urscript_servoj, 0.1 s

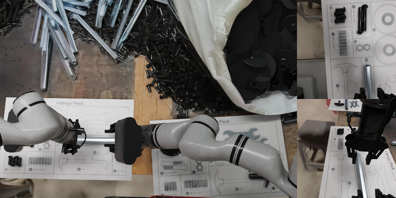R joints 46 122 -141 -63 -119 -35 139, 262 150 51, 6 64 -76, 100 1 9, 30. L joints -40 -75 151 94 112 60 -322, 256 239 55, -1 -4 -100, 100 -6 0, 30. Camera 134 45 1034, 24 0 -97, 2 -100 0
servoj([0.8009, 2.1356, -2.4613, -1.1062, -2.0734, -0.6144, 2.4248]) # right
rq_move(131) # right
servoj([-0.6928, -1.3095, 2.6297, 1.6324, 1.9584, 1.0472, -5.6113]) # left
rq_move(133) # left

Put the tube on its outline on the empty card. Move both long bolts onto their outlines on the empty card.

servoj([0.8228, 2.1205, -2.4875, -1.1051, -2.0560, -0.5907, 2.4406]) # right
rq_move(128) # right
servoj([-0.6432, -1.2570, 2.6233, 1.6093, 1.9327, 1.0175, -5.5340]) # left
rq_move(131) # left
